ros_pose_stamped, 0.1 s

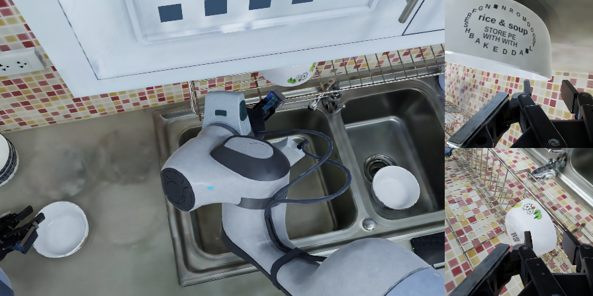R 528 -163 370, 59 -61 -53, -14 57 -81, 41. L 488 432 77, 64 -66 -39, 63 75 -21, 40. Camera 141 18 1113, 38 -8 -92, -20 -98 0
right_pose: {position: {x: 0.5279, y: -0.1632, z: 0.3696}, orientation: {x: -0.204, y: 0.851, z: -0.419, w: 0.245}}
right_gripper: {position: 0.0407}
left_pose: {position: {x: 0.4885, y: 0.4316, z: 0.0772}, orientation: {x: 0.232, y: 0.802, z: -0.270, w: 0.479}}
left_gripper: {position: 0.0404}

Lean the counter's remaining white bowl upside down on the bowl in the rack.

right_pose: {position: {x: 0.4836, y: -0.1906, z: 0.3536}, orientation: {x: -0.118, y: 0.883, z: -0.391, w: 0.231}}
right_gripper: {position: 0.0403}
left_pose: {position: {x: 0.4915, y: 0.4267, z: 0.0648}, orientation: {x: 0.236, y: 0.808, z: -0.265, w: 0.470}}
left_gripper: {position: 0.0402}
